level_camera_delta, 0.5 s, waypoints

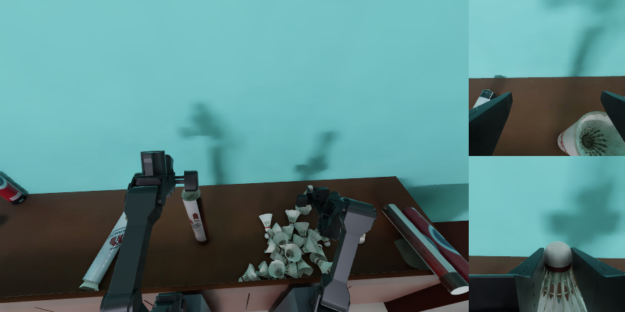R 360 809 571, -9 22 97, 100 0 10, 25. L -212 540 430, -7 64 77, 100 2 7, 86. Camera 983, 0 71 70, 100 1 0

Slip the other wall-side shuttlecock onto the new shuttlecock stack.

R500516497500500500499 L500500500500500500500
